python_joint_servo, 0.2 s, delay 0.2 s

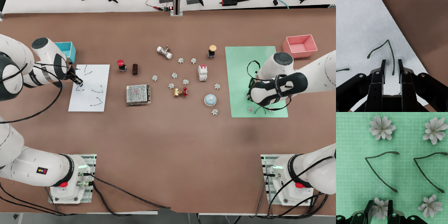R joints 30 9 -9 -155 4 164 108, 381 -389 20, -1 -1 -100, -100 2 1, 24. L joints -12 18 15 -142 -14 158 -131, 472 558 24, 0 -1 -100, 58 82 -1, 23. Camera -53 25 1032, 33 3 -94, 0 -100 -3
right.servo_j([0.515, 0.160, -0.159, -2.698, 0.067, 2.865, 1.883])
right.gripper.move(0.024)
left.servo_j([-0.217, 0.312, 0.264, -2.470, -0.240, 2.750, -2.281])
left.gripper.move(0.023)

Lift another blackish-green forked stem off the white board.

right.servo_j([0.503, 0.153, -0.147, -2.725, 0.109, 2.899, 1.835])
right.gripper.move(0.000)
left.servo_j([-0.211, 0.340, 0.256, -2.453, -0.244, 2.763, -2.280])
left.gripper.move(0.022)
